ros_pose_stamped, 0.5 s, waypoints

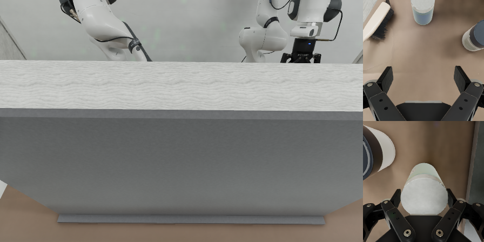R 573 -184 89, 0 0 -100, 100 -10 0, 87. L 372 448 273, 47 0 -88, 0 -100 0, 88. Camera 1055 -30 879, -60 0 -80, -1 100 1
right_pose: {position: {x: 0.5731, y: -0.1840, z: 0.0892}, orientation: {x: 0.741, y: 0.671, z: 0.000, w: 0.003}}
right_gripper: {position: 0.0866}
left_pose: {position: {x: 0.3719, y: 0.4481, z: 0.2730}, orientation: {x: -0.971, y: 0.001, z: -0.240, w: 0.002}}
left_gripper: {position: 0.0876}

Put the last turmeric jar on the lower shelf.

right_pose: {position: {x: 0.5976, y: -0.1666, z: 0.2182}, orientation: {x: 0.857, y: 0.513, z: 0.049, w: -0.029}}
right_gripper: {position: 0.0876}
left_pose: {position: {x: 0.3719, y: 0.4480, z: 0.2729}, orientation: {x: -0.971, y: 0.001, z: -0.240, w: 0.002}}
